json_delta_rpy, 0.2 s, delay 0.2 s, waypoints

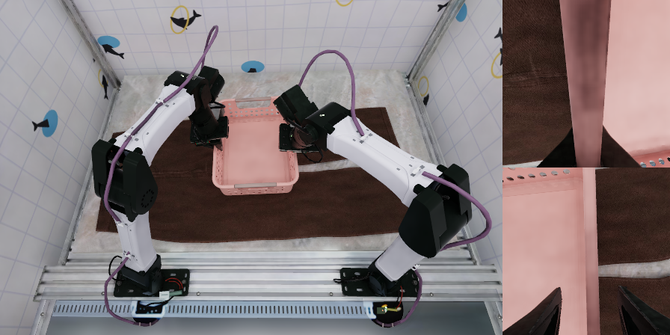R 342 -84 170, 47 11 -88, 1 -99 -12, 47. L 351 123 140, 0 -19 -98, 2 -98 19, 5. Camera -116 1 845, 49 4 -87, 0 -100 -4

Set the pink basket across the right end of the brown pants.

{"right": {"position": {"x": 9.6, "y": 3.7, "z": -23.7}, "rotation": {"roll": 0.7, "pitch": 0.3, "yaw": 1.4}, "grip": 0.49}, "left": {"position": {"x": -0.3, "y": 0.2, "z": -0.5}, "rotation": {"roll": -0.2, "pitch": -0.1, "yaw": 0.0}, "grip": 0.00}}
